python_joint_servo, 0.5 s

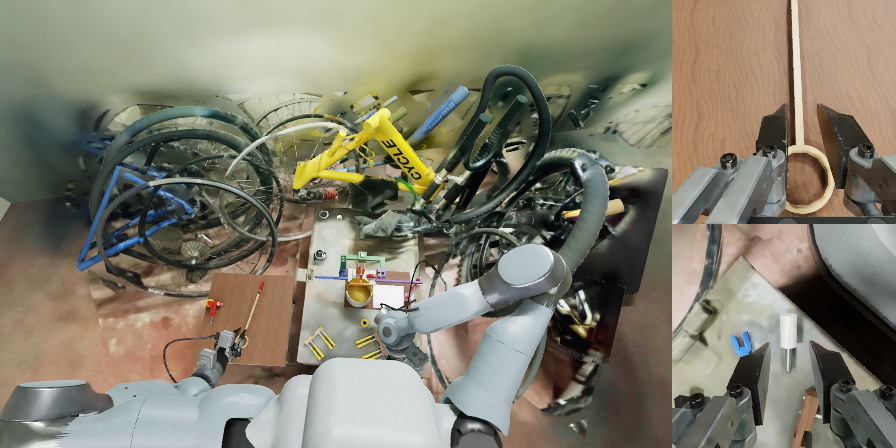R joints -130 -65 69 136 -21 28 -51, 149 -164 61, -20 -18 -96, -67 74 0, 27. L joints 55 19 61 -127 -67 -34 -20, 229 389 34, 69 -14 -71, -19 -98 0, 19. Camera 79 34 1187, 46 3 -89, 5 -100 -1
right.servo_j([-2.268, -1.135, 1.199, 2.377, -0.370, 0.488, -0.887])
right.gripper.move(0.027)
left.servo_j([0.955, 0.331, 1.069, -2.212, -1.172, -0.591, -0.347])
left.gripper.move(0.019)

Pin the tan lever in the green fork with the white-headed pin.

right.servo_j([-2.306, -1.119, 1.172, 2.359, -0.393, 0.463, -0.879])
right.gripper.move(0.028)
left.servo_j([0.921, 0.289, 1.077, -2.193, -1.166, -0.556, -0.371])
left.gripper.move(0.020)
